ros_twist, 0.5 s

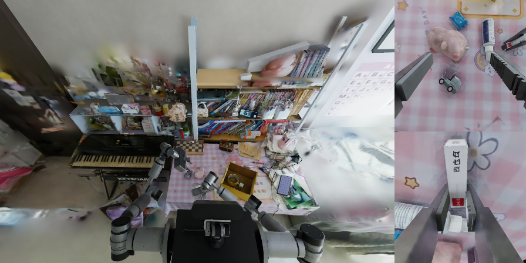R 372 55 22, 25 9 -97, -35 94 0, 14. L 498 135 187, 5 -50 -87, -100 -9 -1, 61. Camera -112 44 1203, 70 4 -72, 4 -100 -2

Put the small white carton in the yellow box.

right_twist: {linear: {x: 0.022, y: -0.058, z: 0.120}, angular: {x: 0.09, y: -0.15, z: -0.36}}
right_gripper: {position: 0.000}
left_twist: {linear: {x: 0.000, y: 0.000, z: 0.000}, angular: {x: 0.00, y: 0.00, z: 0.00}}
left_gripper: {position: 0.061}
